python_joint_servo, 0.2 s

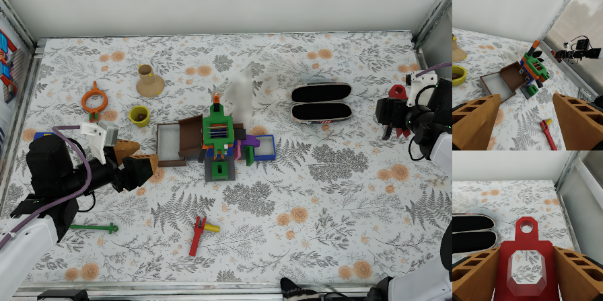R joints -18 100 59 -1 -10 -11, 457 -420 104, 74 -6 -67, -5 -100 2, 68. L joints -1 71 30 9 49 -6, 315 174 162, 56 -76 -33, -58 -64 49, 75. Camera 5 -2 845, 42 0 -91, -1 -100 -1
right.servo_j([-0.306, 1.750, 1.033, -0.020, -0.174, -0.194])
right.gripper.move(0.068)
left.servo_j([-0.022, 1.231, 0.524, 0.151, 0.848, -0.100])
left.gripper.move(0.075)

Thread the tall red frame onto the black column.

right.servo_j([-0.217, 1.676, 0.990, -0.094, -0.096, -0.105])
right.gripper.move(0.056)
left.servo_j([0.048, 1.137, 0.579, -0.070, 0.911, -0.162])
left.gripper.move(0.074)
